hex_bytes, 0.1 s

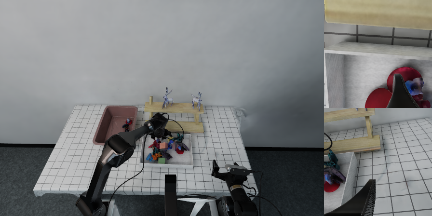R 316 734 278, 3 38 92, 99 11 -8, 100. L -13 836 477, -4 99 11, 100 4 0, 39. Camera 882, 1 76 66, 100 -1 0

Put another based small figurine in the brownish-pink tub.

8008008008008008000007FE7FB7FF8008008009D8
